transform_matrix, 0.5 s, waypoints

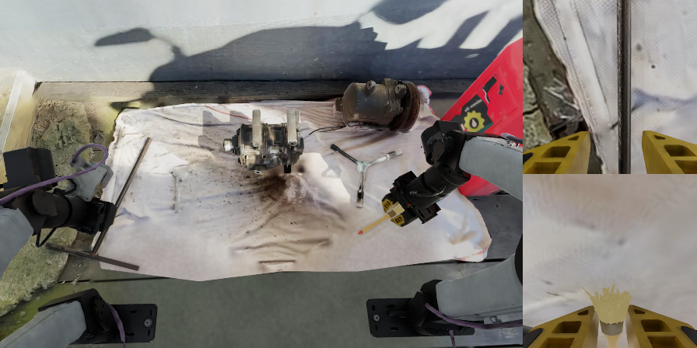R 212 -295 11, -15 27 -95, -88 -47 0, 17. L 221 342 45, 30 -8 -95, -29 -96 -1, 35. Camera 10 2 710, 40 -1 -92, -2 -100 0
right matrix: 0.451 -0.880 -0.150 0.212 -0.837 -0.475 0.273 -0.295 -0.312 0.002 -0.950 0.011; gripper: 0.017
left matrix: 0.908 -0.291 0.301 0.221 -0.281 -0.957 -0.077 0.342 0.310 -0.015 -0.951 0.045; gripper: 0.035

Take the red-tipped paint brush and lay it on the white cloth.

right matrix: 0.449 -0.881 -0.151 0.212 -0.837 -0.473 0.274 -0.294 -0.313 0.004 -0.950 0.011; gripper: 0.000
left matrix: 0.904 -0.297 0.307 0.222 -0.280 -0.955 -0.098 0.339 0.323 0.003 -0.947 0.045; gripper: 0.036
